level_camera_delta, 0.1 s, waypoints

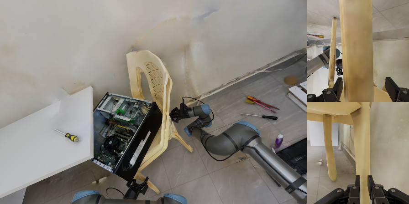R -283 1065 785, -99 11 13, 12 -9 99, 16. L -486 1086 367, 44 19 88, -90 8 43, 76. Camera 1349, -27 71 65, 94 35 0

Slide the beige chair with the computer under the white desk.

R493502502500500500499 L500501501500500499501
